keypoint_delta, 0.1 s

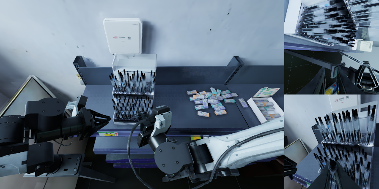R -1 374 200, -47 9 88, 87 24 44, 9. L -134 410 197, 72 54 43, 52 -84 18, 21. Camera 576, 0 79 61, 100 0 0

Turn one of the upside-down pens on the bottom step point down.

R529522508506519501492508495 L512542473462496550456480566
